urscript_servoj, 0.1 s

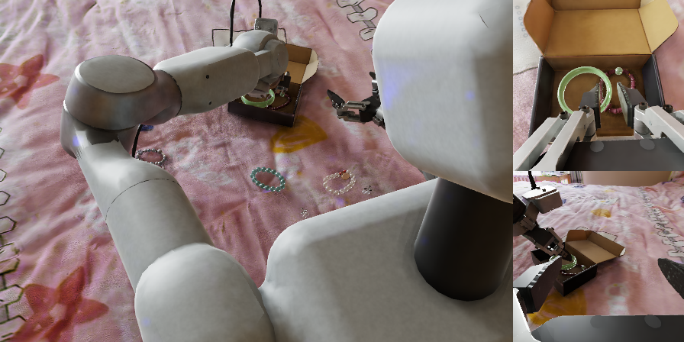R joints -79 77 31 115 12 -22 -6, 535 -200 156, 94 17 -28, 17 -98 0, 100. L joints -21 -82 85 -64 -119 27 -25, 654 -81 51, 43 -25 -87, -50 -86 0, 19. Camera -133 220 1021, 51 -17 -84, -33 -94 -1
servoj([-1.3715, 1.3407, 0.5463, 2.0020, 0.2014, -0.3799, -0.1114]) # right
rq_move(0) # right
servoj([-0.3700, -1.4328, 1.4855, -1.1142, -2.0758, 0.4638, -0.4349]) # left
rq_move(206) # left

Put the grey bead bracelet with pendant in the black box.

servoj([-0.4348, -1.3634, 1.4619, -1.2163, -2.1111, 0.4802, -0.4839]) # left
rq_move(203) # left
